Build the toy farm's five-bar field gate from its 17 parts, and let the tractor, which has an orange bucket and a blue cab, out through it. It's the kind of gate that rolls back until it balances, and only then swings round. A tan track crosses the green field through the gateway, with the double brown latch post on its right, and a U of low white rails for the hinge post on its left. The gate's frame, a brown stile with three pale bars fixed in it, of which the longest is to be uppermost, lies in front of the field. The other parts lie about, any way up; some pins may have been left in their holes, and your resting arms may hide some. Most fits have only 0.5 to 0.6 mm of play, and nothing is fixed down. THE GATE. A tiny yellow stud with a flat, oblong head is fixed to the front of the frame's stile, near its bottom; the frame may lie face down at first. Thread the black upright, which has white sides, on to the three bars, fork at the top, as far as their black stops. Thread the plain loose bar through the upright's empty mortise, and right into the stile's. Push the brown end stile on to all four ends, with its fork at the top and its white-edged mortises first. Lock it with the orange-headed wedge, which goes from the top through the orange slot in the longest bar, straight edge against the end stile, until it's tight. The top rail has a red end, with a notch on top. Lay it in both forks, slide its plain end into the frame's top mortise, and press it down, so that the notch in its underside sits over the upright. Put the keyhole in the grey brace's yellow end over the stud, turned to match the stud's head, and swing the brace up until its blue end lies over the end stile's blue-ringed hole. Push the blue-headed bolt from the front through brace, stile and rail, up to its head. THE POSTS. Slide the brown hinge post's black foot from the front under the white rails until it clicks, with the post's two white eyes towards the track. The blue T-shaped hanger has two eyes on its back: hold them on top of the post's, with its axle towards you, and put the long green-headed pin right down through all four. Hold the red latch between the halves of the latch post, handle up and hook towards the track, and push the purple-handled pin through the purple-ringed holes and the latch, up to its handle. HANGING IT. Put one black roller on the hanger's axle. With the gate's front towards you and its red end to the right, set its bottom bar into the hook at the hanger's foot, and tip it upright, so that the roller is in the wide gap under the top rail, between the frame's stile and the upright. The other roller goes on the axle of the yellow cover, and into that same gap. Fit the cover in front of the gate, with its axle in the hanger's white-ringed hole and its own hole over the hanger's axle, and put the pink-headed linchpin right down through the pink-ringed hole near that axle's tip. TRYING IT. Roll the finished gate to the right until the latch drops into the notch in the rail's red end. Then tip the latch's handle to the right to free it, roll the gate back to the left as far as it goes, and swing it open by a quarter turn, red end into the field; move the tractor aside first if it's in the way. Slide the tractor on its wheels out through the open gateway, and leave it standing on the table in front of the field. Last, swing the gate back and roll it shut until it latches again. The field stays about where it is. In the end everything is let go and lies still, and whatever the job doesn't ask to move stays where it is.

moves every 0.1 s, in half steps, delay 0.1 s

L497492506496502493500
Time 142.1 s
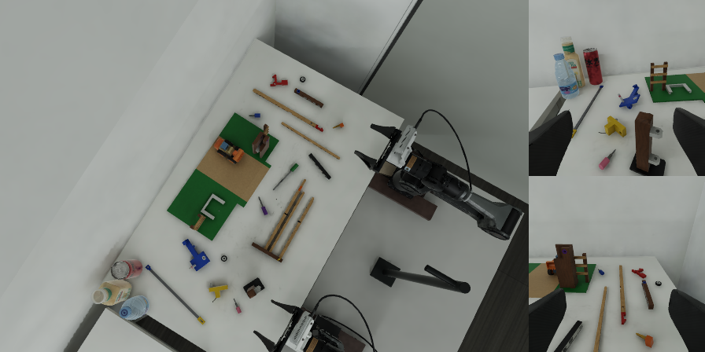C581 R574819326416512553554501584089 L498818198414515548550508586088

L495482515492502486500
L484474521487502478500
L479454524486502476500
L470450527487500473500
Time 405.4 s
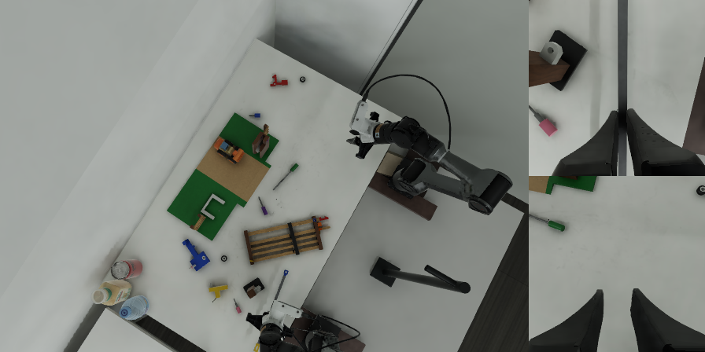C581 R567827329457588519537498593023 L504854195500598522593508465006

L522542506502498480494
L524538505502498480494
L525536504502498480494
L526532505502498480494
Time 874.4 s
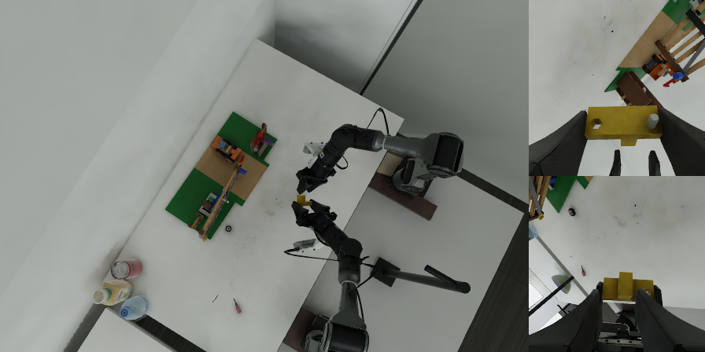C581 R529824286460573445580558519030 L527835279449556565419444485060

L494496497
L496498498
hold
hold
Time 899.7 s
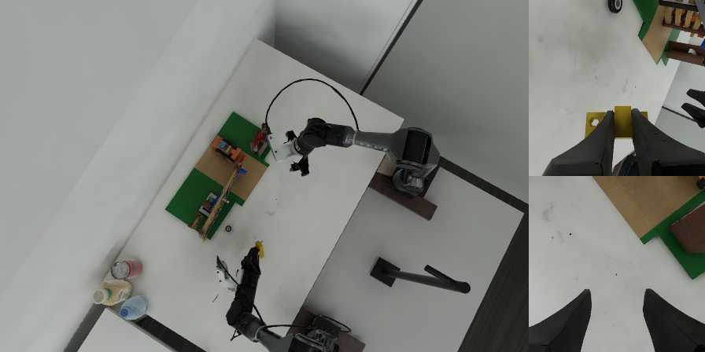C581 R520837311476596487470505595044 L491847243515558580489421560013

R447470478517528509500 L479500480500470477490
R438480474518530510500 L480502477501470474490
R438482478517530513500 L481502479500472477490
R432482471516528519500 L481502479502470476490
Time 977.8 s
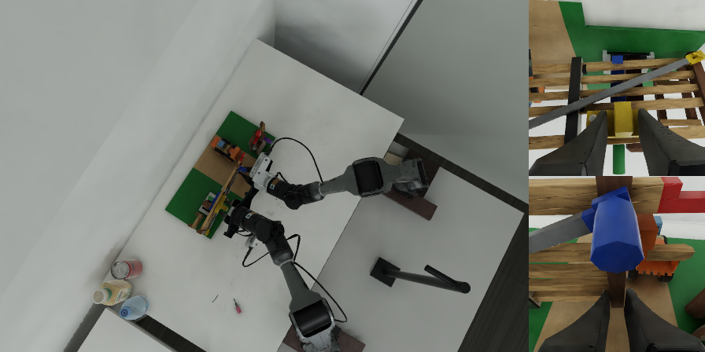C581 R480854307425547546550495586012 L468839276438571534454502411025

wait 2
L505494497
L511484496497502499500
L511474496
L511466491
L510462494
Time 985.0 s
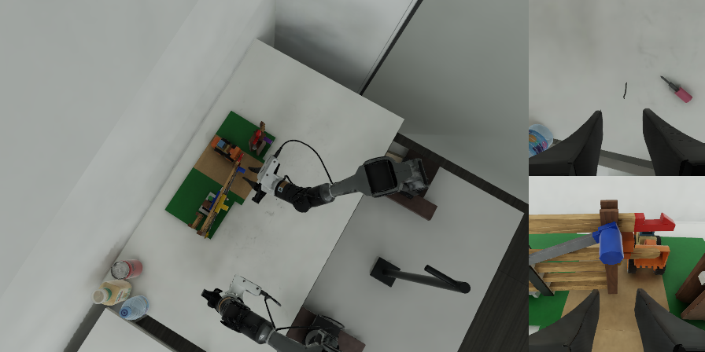C581 R486848303424548544550500586030 L467841207474596505587526457034

L544540465521448469500
L545538469522448471500
L546538471522448471500
L546538475522448471500
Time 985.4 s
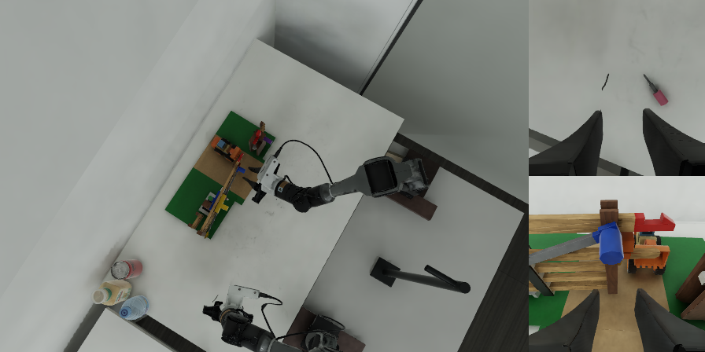C581 R486848303424548544550500586030 L470843200480598509596521483034

L545538478524448470500
L545536483525448471500
L546536487525448471500
L542536492525452471500
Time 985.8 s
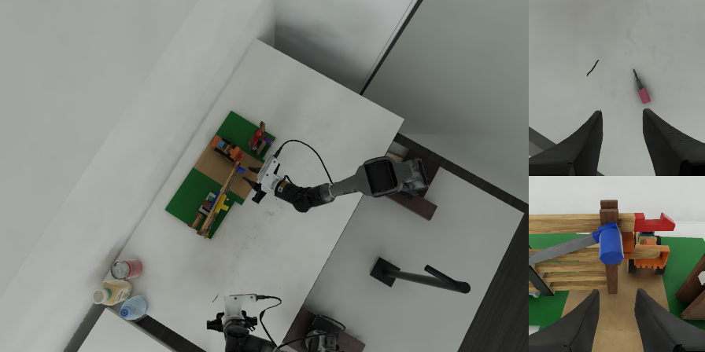C581 R486848303424548544550500586030 L474844195484598515598515509034

L537538497524454474500
L531540505519468477500
L525542511514480480500
L518542515510488485500
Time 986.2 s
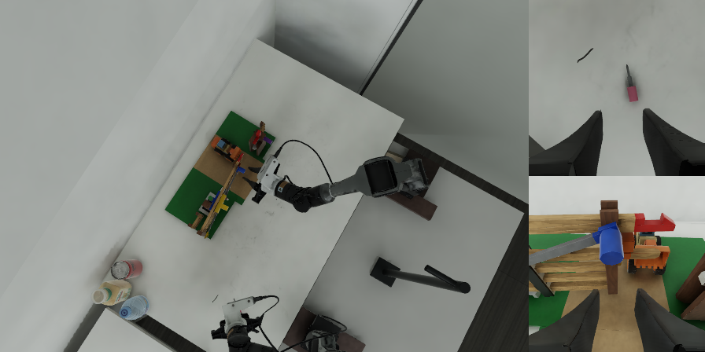C581 R486848303424548544550500586030 L477846193487597520596508527034

L515544514510490485500
L518548515509492483500
L519548517509492483500
L521542516507492484500
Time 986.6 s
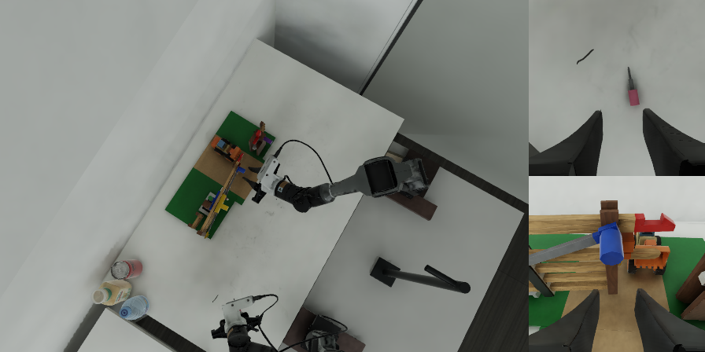C581 R486848303424548544550500586030 L476848193486597520595508529034

L520536514507492484500
L522532513507494484500
L522532513507494484500
L522532513507494484500
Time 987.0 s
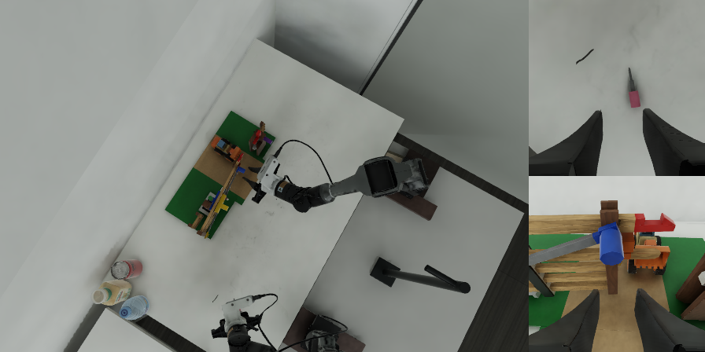C581 R486848303424548544550500586030 L476849194486597520595508529034

L522532513509492483500
L518524510506494487500
L510514506505496492500
L505506501
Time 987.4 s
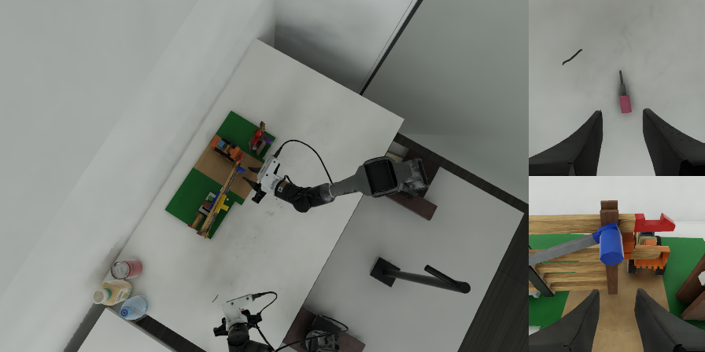C581 R486848303424548544550500586030 L478853195491597523595502532034

L503504501
L502502499
hold
hold
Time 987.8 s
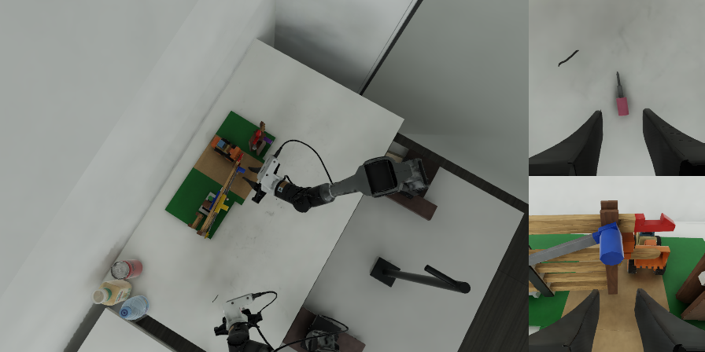C581 R486848303424548544550500586030 L479853195492597524595500532034

hold
L501506502499494498500
L501512502499488498500
L501520502499482498500
L500526504499480498500
L500528507499484498500
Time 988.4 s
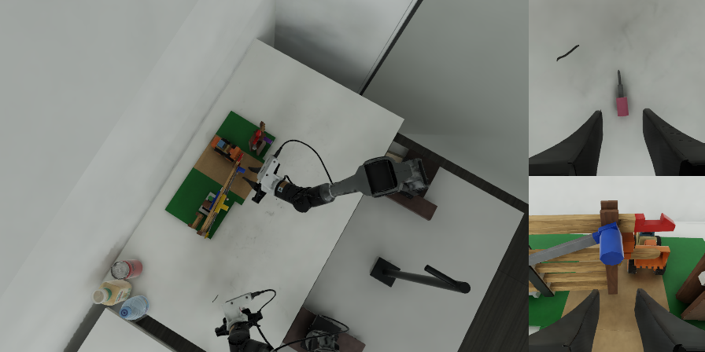C581 R486848303424548544550500586030 L479856195491597522592500538034

L497524506500490500500
L497520506
L498512504
L498512504
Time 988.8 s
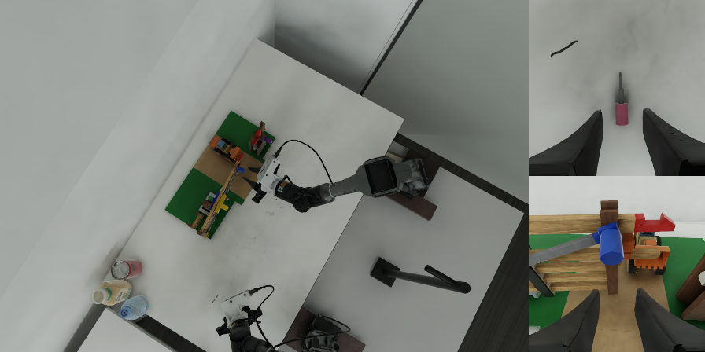C581 R486848303424548544550500586030 L479859196490597522590499544034

L498514504
L498516504
L498514504
L498506504
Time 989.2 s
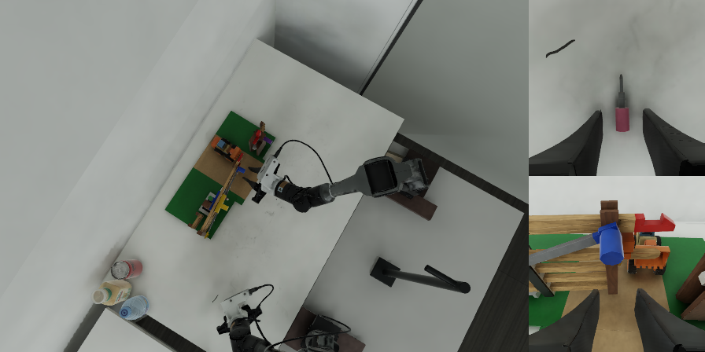C581 R486848303424548544550500586030 L478862196490597522590499544034

hold
hold
hold
L501500502498502501465
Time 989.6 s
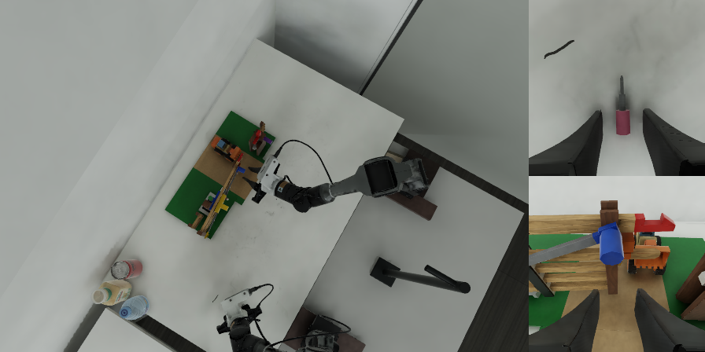C581 R486848303424548544550500586030 L478863196490597522590499544034

L500500500498502501465
L500500500498502501480
L499500498498500501489
L501500497498500501489
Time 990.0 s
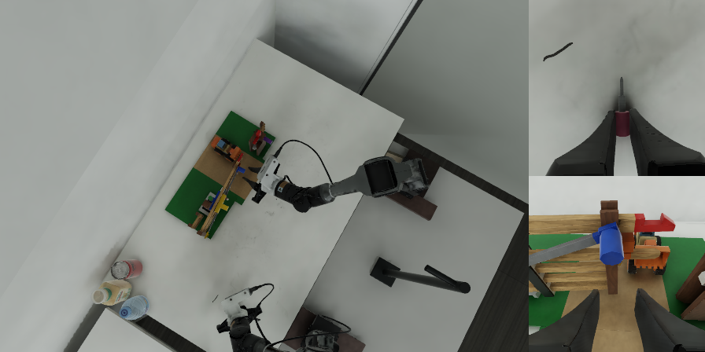C581 R486848303424548544550500586030 L478863197490597522590499543011

L501500497500500500489
hold
hold
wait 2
R517488493 L502478496
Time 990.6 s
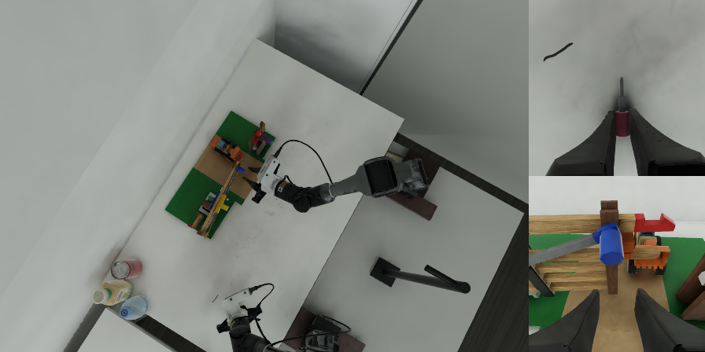C581 R486848303424548544550500586030 L478863197490597522590500543011

R530474484 L504458495499498498490
R548462474486500504500 L503434501495508499490
R559458470474502506500 L498418508490516499490
R546464475462504511500 L494426510482528501490
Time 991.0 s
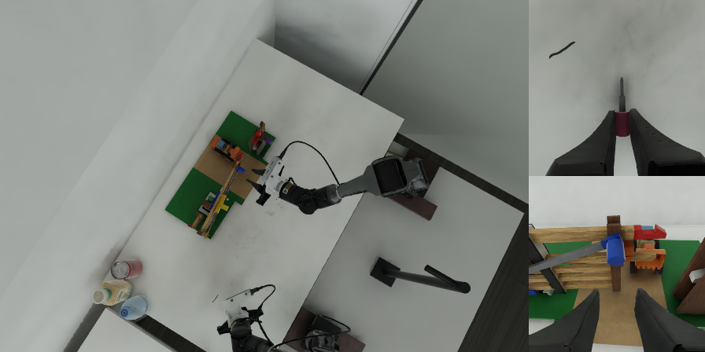C581 R490841300423547543550504586030 L479857196491598520591500541011

R527476479454506513500 L497444511477536500490
R509488481452504512500 L495462508473538502490
R501494478451504511500 L491472505472538503490
R494494482450504509500 L487476505471538506490
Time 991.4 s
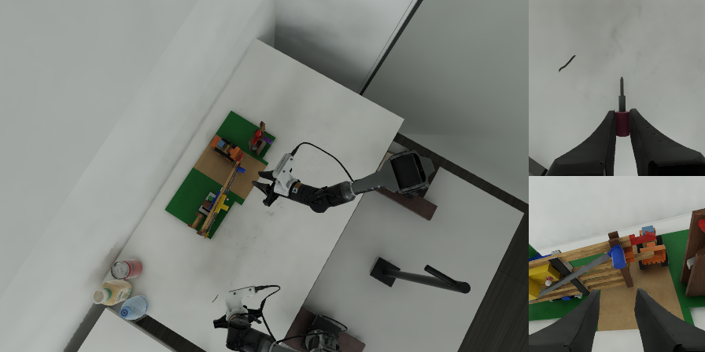C581 R494833296419548535552529580030 L479849198493599509598505521011

R491494484450502509500 L482480506469538507490
R484492484450502509500 L479482508469538507490
R481488483450502509500 L477482509468538509490
R480492482450504506500 L474482511469538511490
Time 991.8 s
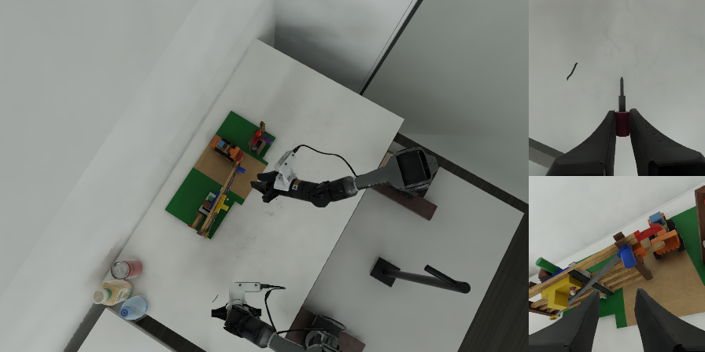C581 R492830294417550525552553567030 L477847199490599495599510498011

R481496483449504504500 L470480513468538512490
R482500485448504503500 L467478515469538514490
R482502485447504501500 L465474516467538515490
R482500485449504500500 L464472521468538517490
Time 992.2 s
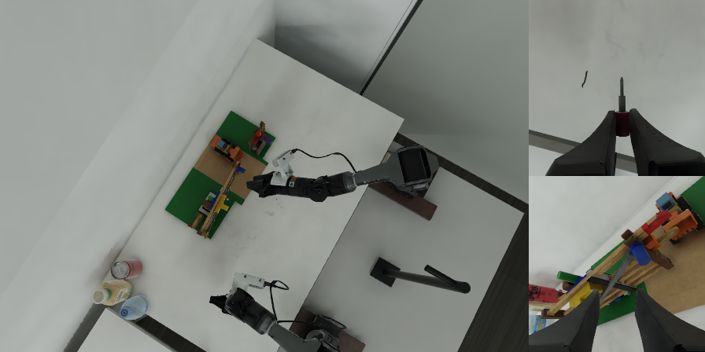C581 R489828292416552515552571547030 L474845202482597483596513474011

R482498485448504498500 L463470524469538518490
R481494488447504496500 L461466528468536521490
R481490488445504497500 L460464531469536523490
R484488489444504496500 L459460536469536525490
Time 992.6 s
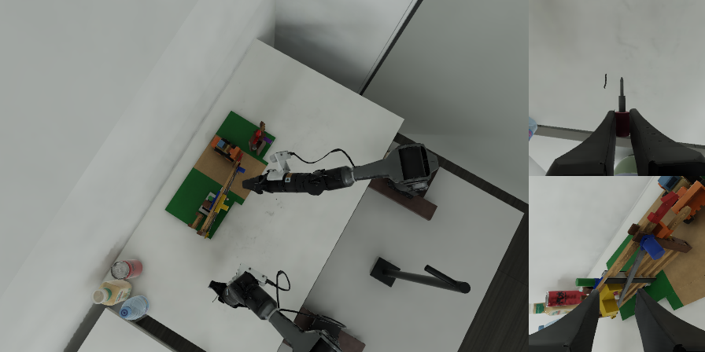C581 R486824291415552505552582524030 L470843208470592475586514451011

R485486486442504497500 L459458540470538527490
R485482486441504495500 L460454547471538529490
R485480483440502496500 L462450550471538529490
R488476484440502493500 L464446556472536531490
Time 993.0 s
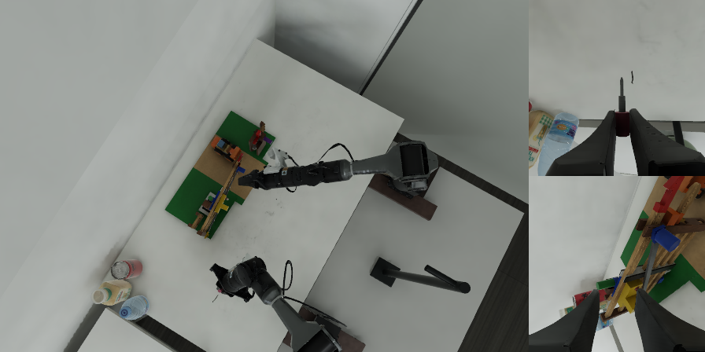C581 R483819292414551496551586498030 L466840216455585471572515432011

R490476483439500492500 L466444560473536532490
R494470485441500491500 L469440565475538536490
R496466489443498490500 L472438570476538538490
R499462491443500490500 L476434574477536539490
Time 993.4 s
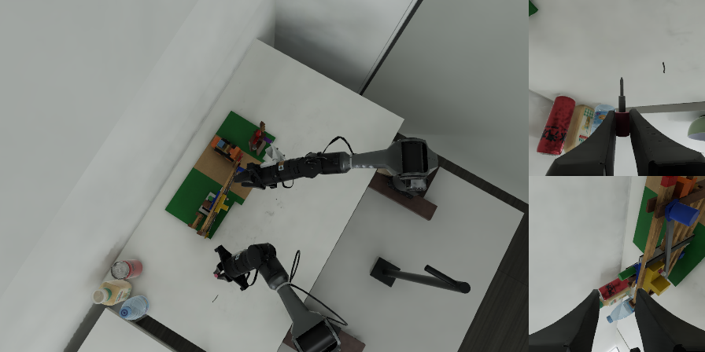C581 R480812291414549485551581472030 L464837227439575474553513416011

R500458493443500490500 L480430577478534541490
R502472492457498490500 L482438552485524534490
R506474494459498489500 L487436552487522533490
R509476495455498487500 L490432562486524536490
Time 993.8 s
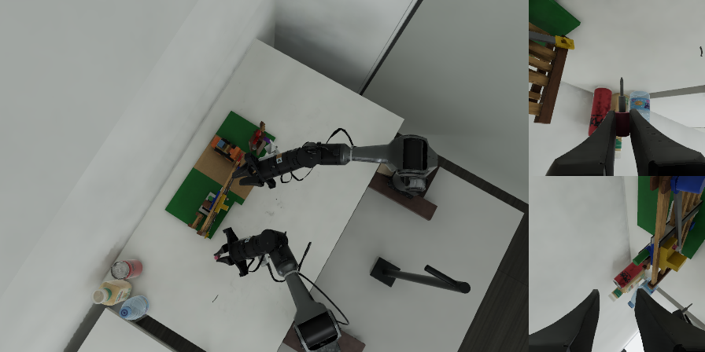C581 R479806292415547476553571453030 L464833239427565480534510407011

R508480493461500488500 L489434553490522534490
R509480495457500486500 L495432559491524536490
R511480496456500484500 L499428566491524540490
R511482496459500485500 L500430563494522536490
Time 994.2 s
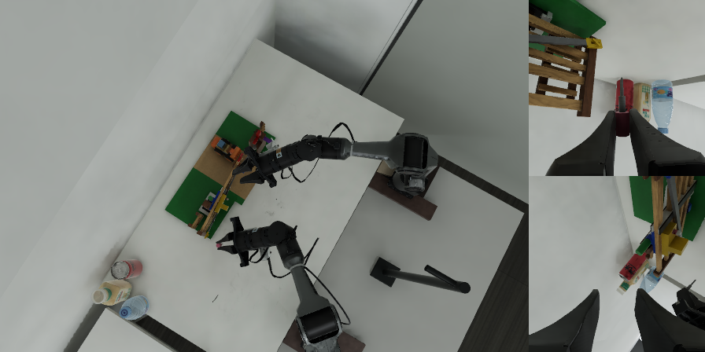C581 R480802294417547470555559441030 L465831249419557488519508402011

R512486497458500483500 L506428566495522538490
R512486497457500481500 L510426568496524540490
R512488497458500480500 L509426562497522539490
R515492498457502479500 L515428565498522540490
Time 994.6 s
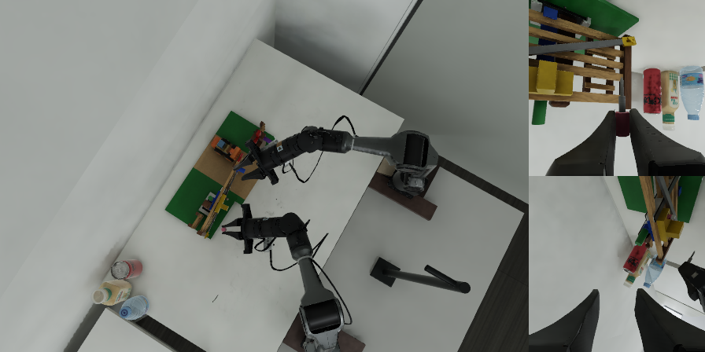C581 R481799296419547465556545430030 L469829260412548499503505400011

R515498498456502477500 L520430569501524541490
R515500498457502479500 L522430568501522541490
R512506500455502475500 L515442573504522539490
R510514501452504473500 L507452575505520536490
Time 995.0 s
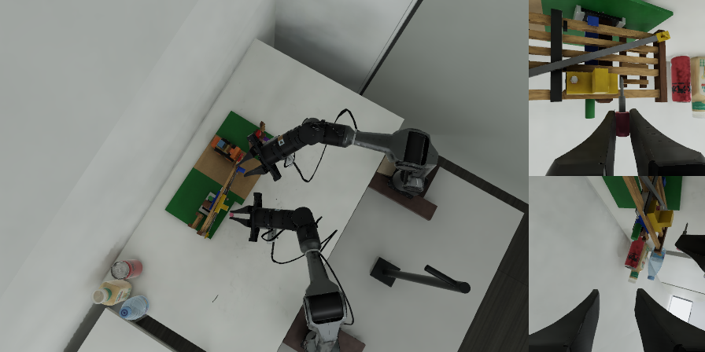C581 R483797298422549462556528422030 L475830271409539511488501401011

R508516498458502476500 L498452557508514533490
R488526491467500483500 L484444544509508527490
R472530484473498490500 L473434532510502524490
R467534483477498493500 L465428527509500523490
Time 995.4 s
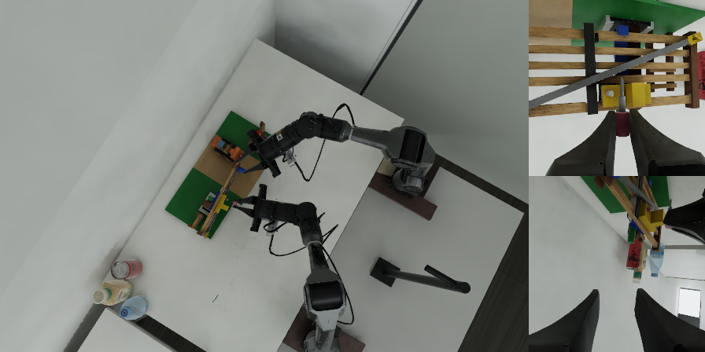C581 R482800301425551459555513417030 L476834279408534519480499402011

R467530480478498494500 L466426520508498521490
R474516480478498499500 L468426512508498521490
R478506478478498499500 L474424506508498521490
R481502476481496499500 L480424502508498521490
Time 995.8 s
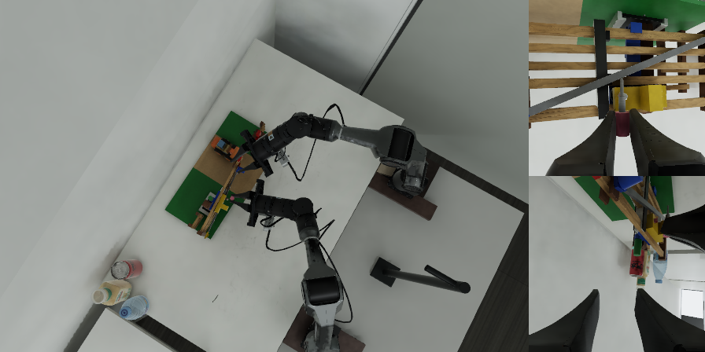C581 R478805302426552459554510416030 L474835283408534519479499402011

R481502476481496499500 L482422501509498523490
R484504477481496499500 L482422501509498523490
R484504477481498499500 L483422503509498523490
R484502477481498499500 L486430499508496518490
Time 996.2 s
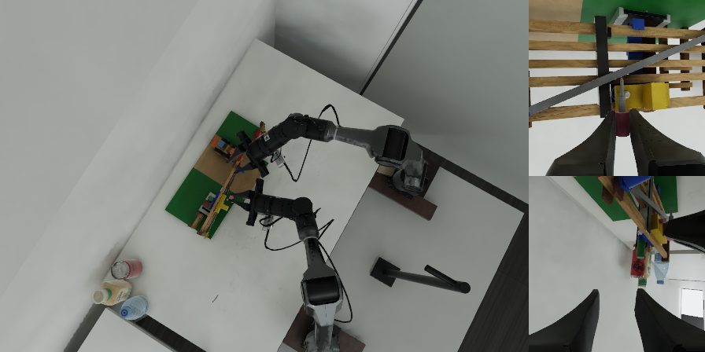C581 R475807302426552458554510416030 L473833283408532520478498402011

R486498476481496499500 L490444494508496514490
R493496476481496499500 L494464494505498509490
R497492476481496499500 L496484498
R500490477481496499500
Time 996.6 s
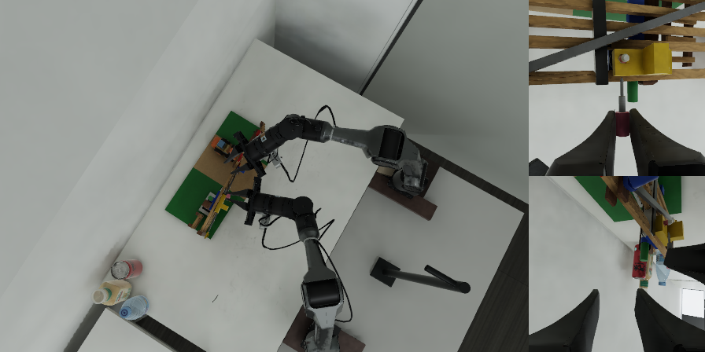C581 R473809302425552458554510416030 L471825283405525520479500402011

R500492477481496499500
R500492477481496499500
R501492478483496498500
R503492482487496498500
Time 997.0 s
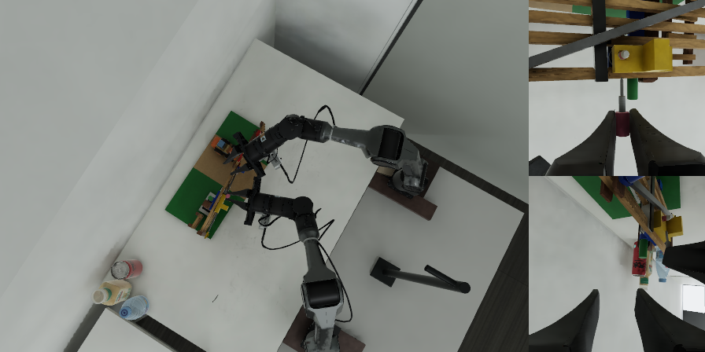C581 R473808301425550457554507416030 L471825283405524520479501402011

R503494489493498500500
R503498494
R501498497
hold
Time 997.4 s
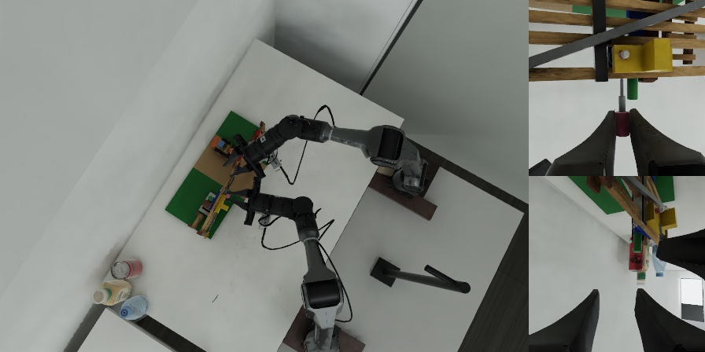C581 R473807299426548454554504416030 L471825283405524520479501402011

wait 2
L499506498500500496490
L498510497500498493490
L495514496501500490490
L496516498500500488490
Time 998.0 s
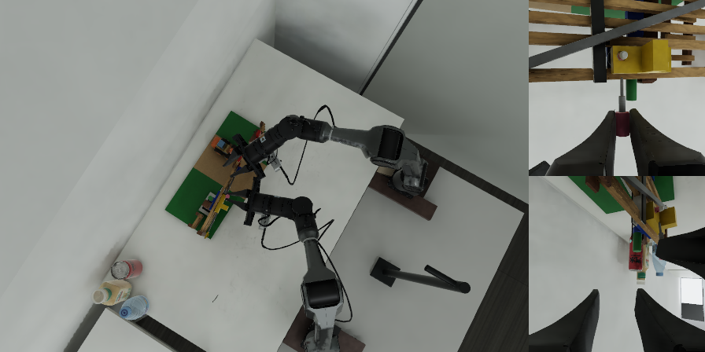C581 R473807299426548454554503416030 L471825283405525519480501402011

L496514500500502488490
L497512499500502488490
L500508500499502491490
L503504501500502493490
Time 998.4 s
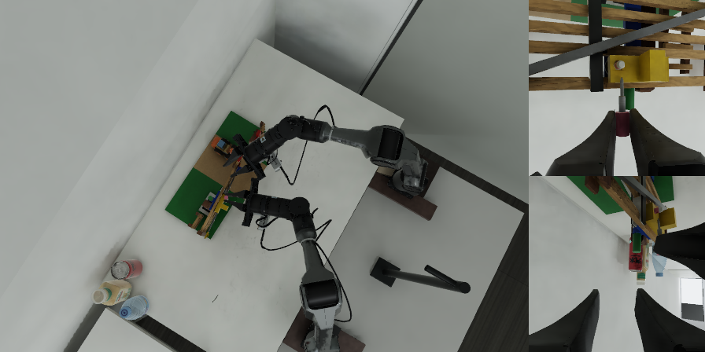C581 R473807299426549454554503416030 L470827282406529519480502402011

L504504502
L504504502
L504504502
L503502501
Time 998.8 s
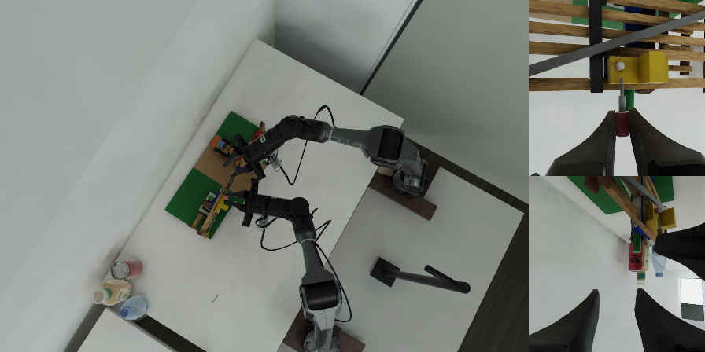C581 R473807299426549454554503416030 L470827282407531520480502402011

L501502502
hold
hold
hold
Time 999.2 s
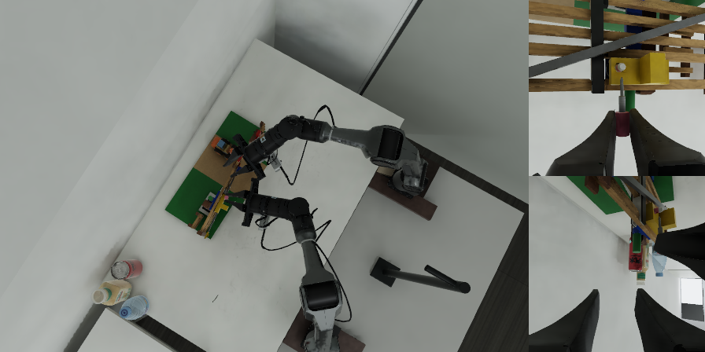C581 R473807299426549454554503416030 L470828283407532520480503402011

hold
L498504501
L496508505
L498508504
L498506504
L498504504
L498506504
L500506504
L500506504
L500502504
hold
